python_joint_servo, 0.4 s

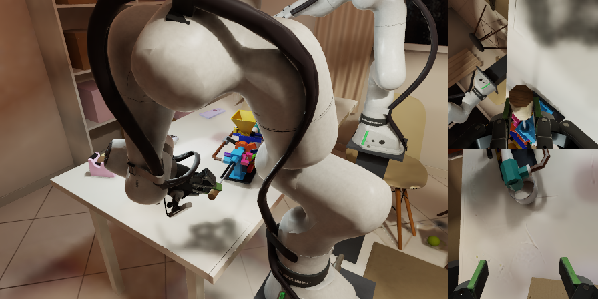R joints 17 10 -12 -119 33 110 -97, 496 -323 206, -27 46 -85, 96 1 -29, 86. L joints -108 -29 115 -144 -20 121 -98, 328 347 104, -43 -70 -57, 69 15 -71, 25. Camera -104 936 642, 49 -73 -48, -83 -55 -1
right.servo_j([0.300, 0.179, -0.218, -2.073, 0.579, 1.916, -1.692])
right.gripper.move(0.086)
left.servo_j([-1.889, -0.510, 2.004, -2.517, -0.352, 2.110, -1.717])
left.gripper.move(0.025)

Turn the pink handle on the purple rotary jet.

left.servo_j([-1.923, -0.548, 1.999, -2.515, -0.387, 2.164, -1.727])
left.gripper.move(0.000)
